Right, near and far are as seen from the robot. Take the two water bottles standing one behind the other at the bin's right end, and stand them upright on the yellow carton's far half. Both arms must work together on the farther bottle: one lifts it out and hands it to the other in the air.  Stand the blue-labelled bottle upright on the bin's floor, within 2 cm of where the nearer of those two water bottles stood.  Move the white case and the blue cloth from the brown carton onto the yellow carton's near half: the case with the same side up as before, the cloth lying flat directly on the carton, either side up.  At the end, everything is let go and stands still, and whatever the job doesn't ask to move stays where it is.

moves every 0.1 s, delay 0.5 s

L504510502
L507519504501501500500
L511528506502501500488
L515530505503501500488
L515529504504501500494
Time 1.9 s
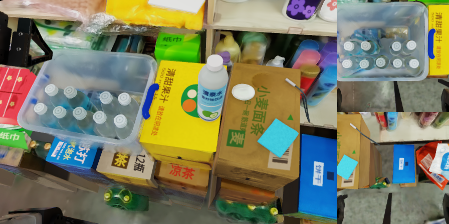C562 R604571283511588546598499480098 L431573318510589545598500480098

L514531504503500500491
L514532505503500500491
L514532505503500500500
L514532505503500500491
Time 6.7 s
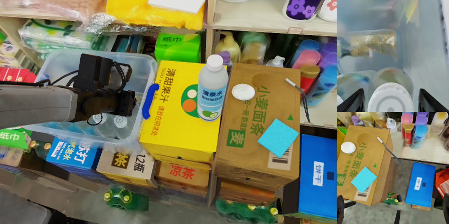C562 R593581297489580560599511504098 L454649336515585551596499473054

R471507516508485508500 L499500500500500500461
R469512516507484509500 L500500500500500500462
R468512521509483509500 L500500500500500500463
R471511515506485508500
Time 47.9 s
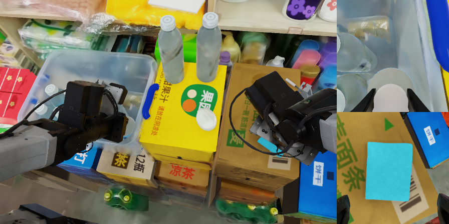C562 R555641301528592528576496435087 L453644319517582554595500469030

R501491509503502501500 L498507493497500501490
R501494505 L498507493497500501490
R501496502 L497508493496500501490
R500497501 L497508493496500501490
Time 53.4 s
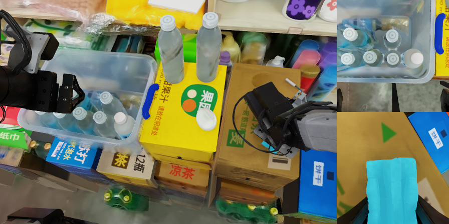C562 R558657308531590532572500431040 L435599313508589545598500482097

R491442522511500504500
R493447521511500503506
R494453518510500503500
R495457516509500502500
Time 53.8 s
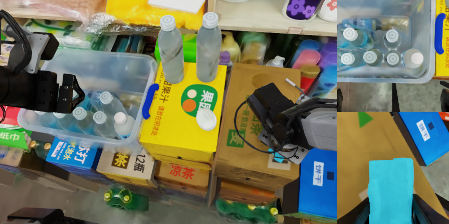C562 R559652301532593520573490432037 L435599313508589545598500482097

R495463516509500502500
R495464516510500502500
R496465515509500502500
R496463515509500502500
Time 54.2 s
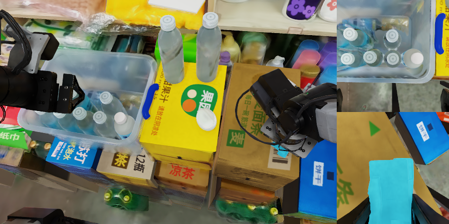C562 R558644302530593522573492432037 L435599313508589545598500482097

R496463516510500502500
R496463515510500502500
R496464514510500502500
R496466514510500502500
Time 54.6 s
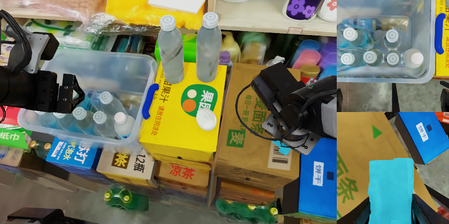C562 R558640302530593521573492432037 L435599313508589545598500482097

R497469514509500502500
R497471514509500502500
R496472514509500502500
R497472513509500501500
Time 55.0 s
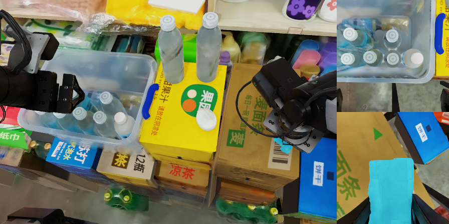C562 R558638303530593522573492432037 L435599313508589545598500482097

R497472513509500501500
R498476511508500501500
R500485507505500500500
R501495503
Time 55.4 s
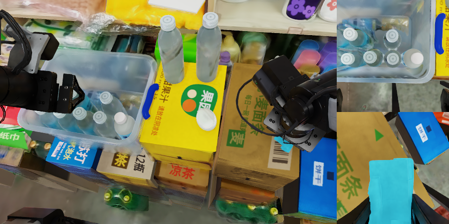C562 R558637303530593522573493432037 L435599313508589545598500482097

hold
hold
hold
hold
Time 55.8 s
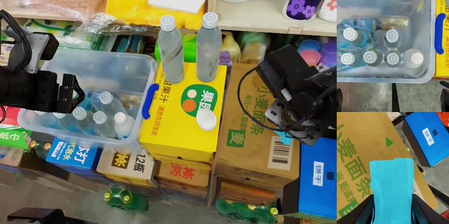C562 R556630306527592529573500431037 L435599313508589545598500482097

hold
R488501502
R476501504
R464503507
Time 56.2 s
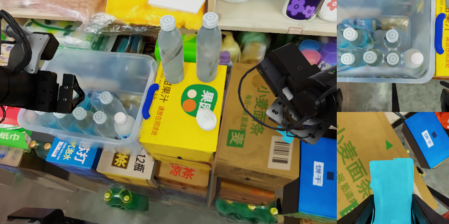C562 R557630306529591529573499431037 L435599313508589545598500482097

R457510506
R456512506498503500500
R471511504499503500500
R471510504500504500500
R467509504499503499500
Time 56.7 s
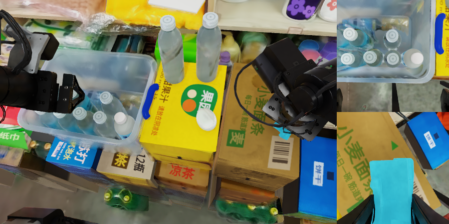C562 R551627308528591531574500433037 L435599313508589545598500482097

R458510506
R468512504
R470512503
R467511504
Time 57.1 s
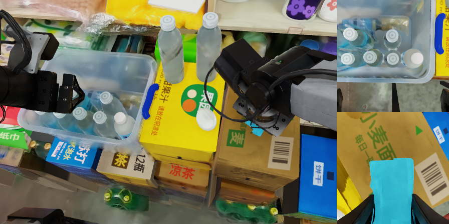C562 R538627311528591530574500432037 L435599313508589545598500482097

R463512505
R461514503499493499500
R462515503499486499500
R461514503498480498500
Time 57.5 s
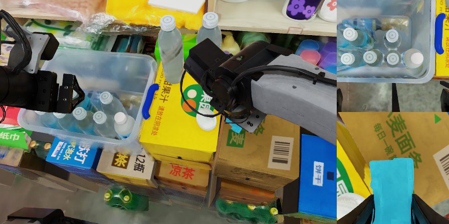C562 R528627312528591530574500433036 L435599313508589545598500482097

R459514503497476498500
R457516502497474498500
R456517501497473497500
R455518500496472497500
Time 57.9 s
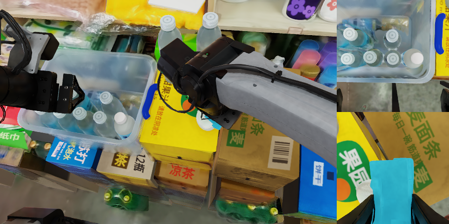C562 R516627315525591533577501436036 L435599313508589545598500482097

R454518500496471498500
R459523500496473498500
R464528498495475498500
R475536496495482498500
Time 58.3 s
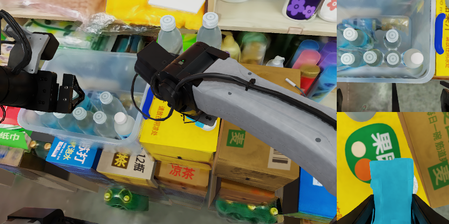C562 R504627317518590539590501456036 L435599313508589545598500482097

R482542495495489498500
R490546492495494498500
R496553489494496497500
R499556487493497496500
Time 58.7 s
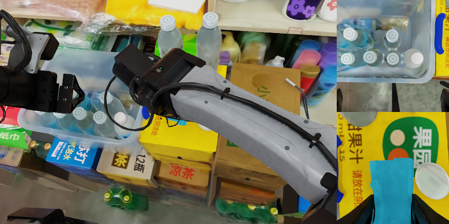C562 R491628319508590543598501480036 L435599313508589545598500482097

R501556486492497495500
R501546486493497496500
R501537486493497496500
R500530487494498497500
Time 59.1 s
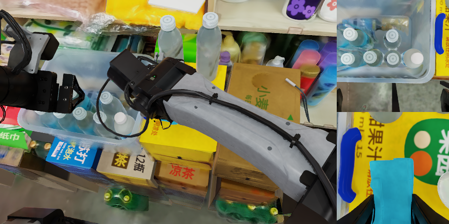C562 R487634321503589546599503487036 L435599313508589545598500482097

R499527488494498497500
R500527488494498497500
R499527488494498498500
R500523489495498498540
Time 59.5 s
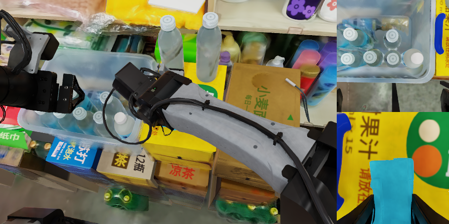C562 R487641320504589545599501488036 L435599313508589545598500482097

R500515492497498499540
R500506496498499499526
R500501499499500500507
hold
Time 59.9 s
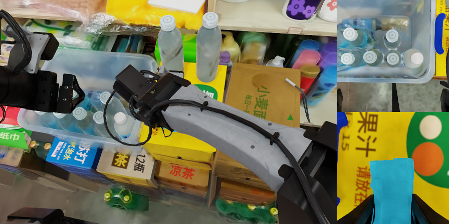C562 R487644319505590543599500488036 L435599313508589545598500482097

hold
hold
hold
R499489496
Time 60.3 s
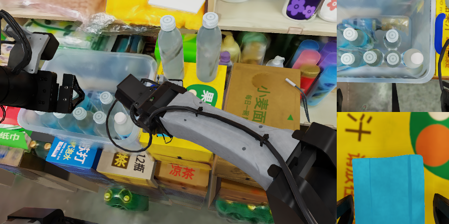C562 R487648317506591540599498490082 L435599313508589545598500482097

R499478492
R496458485
R493439479502500502500
R492421478505500505500
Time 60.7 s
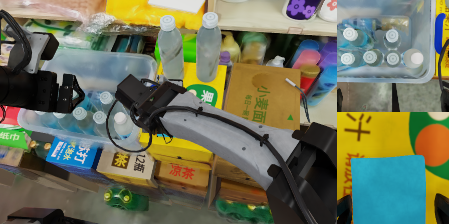C562 R487648317506592540599498490082 L435599313508589545598500482097

R488426492508501509500
R492419494510503511500
R505421491508503508512
R515419485507503507512
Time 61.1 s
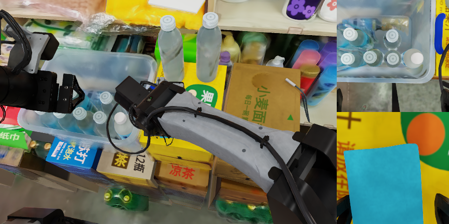C562 R490645309513594533599489492082 L435599313508589545598500482097

R512423489508503508510
R512432492508503508505
R508454496506502506500
R503469500506502505500
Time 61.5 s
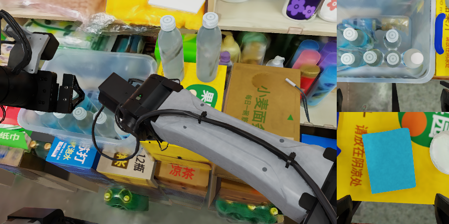C562 R490630304511593534599491492088 L435599313508589545598500482097

R501475501505502504500
R501475501505502504500
R500475502506502505500
R499476503506502505500
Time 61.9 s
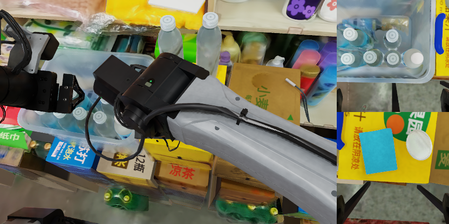C562 R493615300508593536599494492098 L435599313508589545598500482097

R500477503505502505500
R500482503505501503500
R501489503503501502500
R501496502
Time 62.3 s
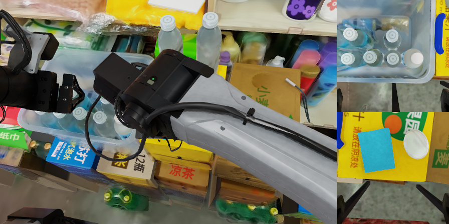C562 R494614300509593536599494491098 L435599313508589545598500482097

hold
hold
hold
hold
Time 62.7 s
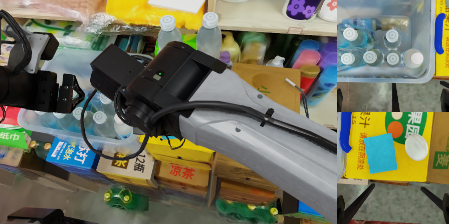C562 R494608300506592539599498490098 L435599313508589545598500482097

hold
hold
hold
hold
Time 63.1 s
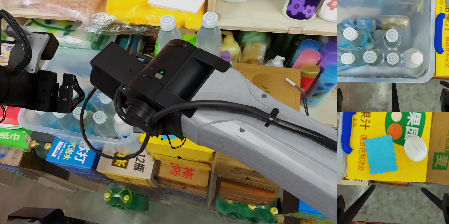C562 R494608300506592540599499490098 L435599313508589545598500482097

hold
hold
hold
hold
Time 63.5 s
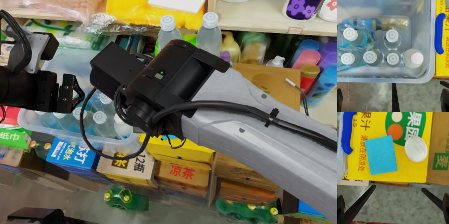C562 R494608300505592540599499490098 L435599313508589545598500482097

hold
hold
hold
hold
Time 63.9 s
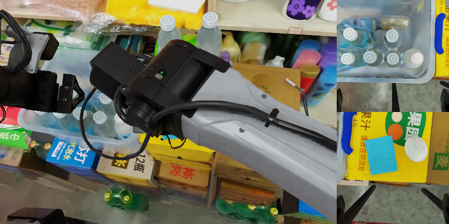C562 R494608300505592540599499490098 L435599313508589545598500482097

done
